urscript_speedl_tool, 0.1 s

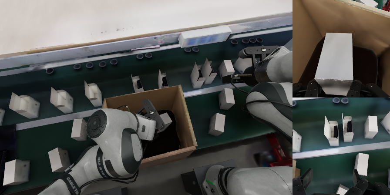R 383 532 351, -2 90 44, 100 0 5, 80. L 31 644 177, 44 87 22, 48 -2 -88, 49. Camera 852, 0 89 45, 100 0 0

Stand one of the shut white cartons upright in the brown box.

speedl(in_tool([0.044, 0.056, 0.093, -0.03, -0.02, 0.08]), a=5) # right
rq_move(27) # right
speedl(in_tool([-0.011, 0.002, -0.032, 0.17, -0.43, -0.41]), a=5) # left
rq_move(115) # left
